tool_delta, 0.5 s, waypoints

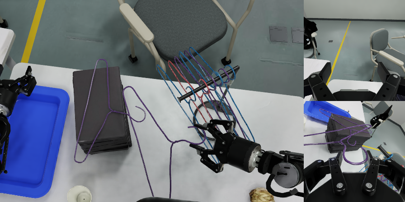R 120 912 239, -76 47 46, 21 -49 85, 54. L -426 978 480, 7 29 95, 100 0 -7, 87. Camera 1250, 0 94 35, 100 0 0

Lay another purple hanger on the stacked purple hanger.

R518492677476518556484 L500500500500500500500
